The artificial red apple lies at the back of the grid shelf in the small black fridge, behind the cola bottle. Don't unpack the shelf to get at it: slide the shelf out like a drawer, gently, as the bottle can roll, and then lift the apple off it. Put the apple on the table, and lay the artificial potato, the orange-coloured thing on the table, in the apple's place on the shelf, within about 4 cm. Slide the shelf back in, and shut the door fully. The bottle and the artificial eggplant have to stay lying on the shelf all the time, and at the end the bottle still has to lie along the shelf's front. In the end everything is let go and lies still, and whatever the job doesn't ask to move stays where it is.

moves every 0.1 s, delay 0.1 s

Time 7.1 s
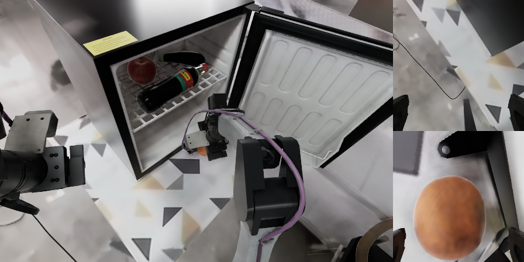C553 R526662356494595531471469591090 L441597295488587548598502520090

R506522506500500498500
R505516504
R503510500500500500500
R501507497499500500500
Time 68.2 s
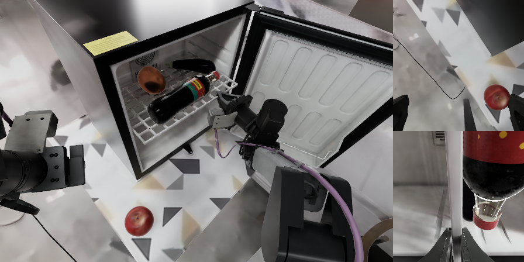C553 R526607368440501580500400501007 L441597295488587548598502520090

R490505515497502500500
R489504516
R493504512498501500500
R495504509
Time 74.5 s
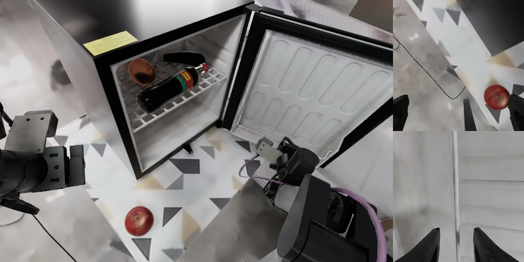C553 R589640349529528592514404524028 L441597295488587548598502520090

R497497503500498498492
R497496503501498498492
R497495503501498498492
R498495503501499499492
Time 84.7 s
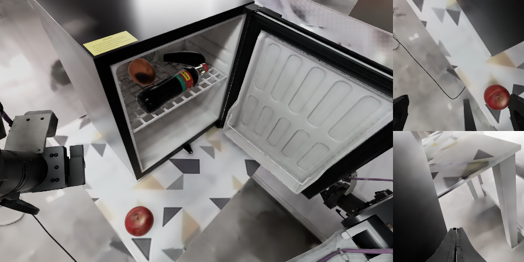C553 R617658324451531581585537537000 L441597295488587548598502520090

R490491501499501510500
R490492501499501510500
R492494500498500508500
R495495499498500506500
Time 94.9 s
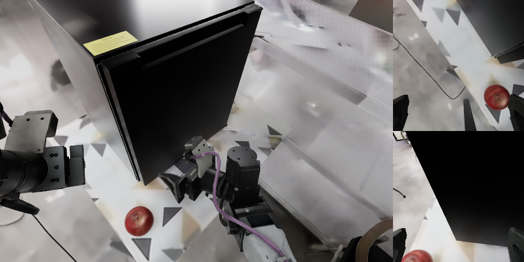C553 R495619312419530550557519580089 L441597295488587548598502520090

R500502499
R500502499
hold
R500502500
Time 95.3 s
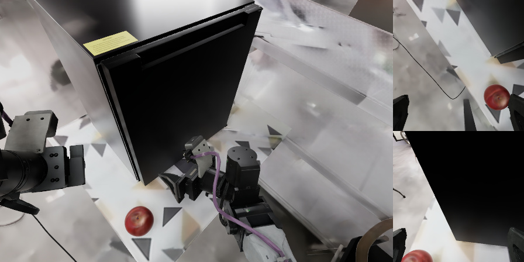C553 R495619312419530551557519580089 L441597295488587548598502520090

hold
hold
hold
hold
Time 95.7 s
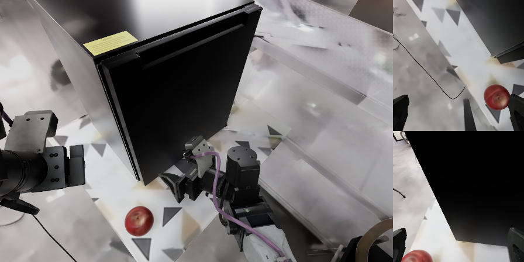C553 R495619312419530551557519580089 L441597295488587548598502520090

done
